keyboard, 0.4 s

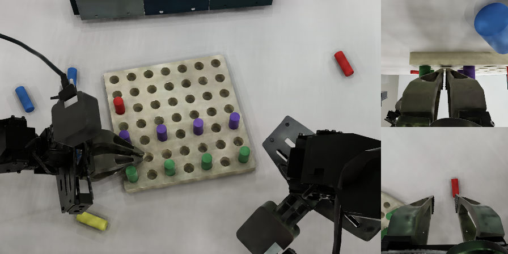R 166 635 217, 21 94 25, 67 5 -74, 31. L -77 675 266, 81 56 16, -19 0 98, 2. Camera 702, 0 91 42, 100 0 0

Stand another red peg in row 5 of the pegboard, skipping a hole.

R> d8 f6 s4 i1 q1 l2
